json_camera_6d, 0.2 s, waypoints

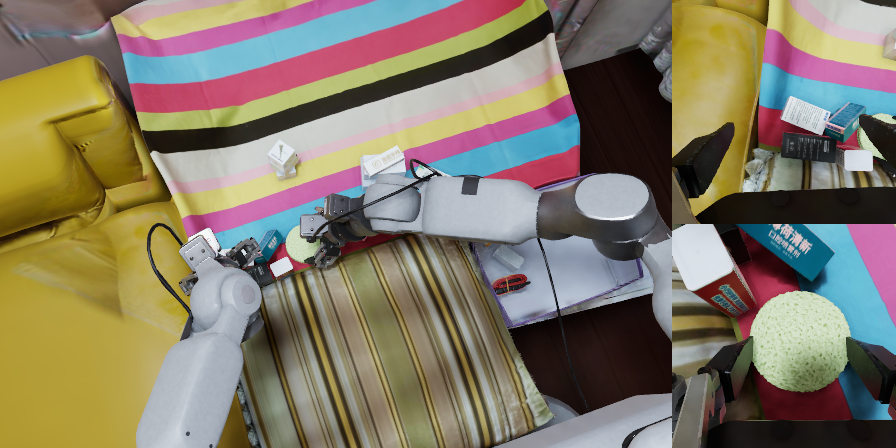R -59 40 1391, -49 23 84, 0 -96 27, 75. L -213 64 1250, -19 -13 97, 84 -53 9, 100. Camera 1363, 0 -26 -97
{"right": {"position": [-0.059, 0.040, 1.391], "rotation": [-0.872, -0.134, -0.471, 0.005, -0.964, 0.266], "gripper": 0.075}, "left": {"position": [-0.213, 0.064, 1.250], "rotation": [-0.506, -0.838, -0.206, 0.842, -0.531, 0.094], "gripper": 0.100}}

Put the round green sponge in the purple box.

{"right": {"position": [0.003, 0.019, 1.329], "rotation": [-0.867, -0.143, -0.478, 0.013, -0.964, 0.265], "gripper": 0.068}, "left": {"position": [-0.191, 0.058, 1.257], "rotation": [-0.507, -0.837, -0.207, 0.840, -0.533, 0.096], "gripper": 0.094}}
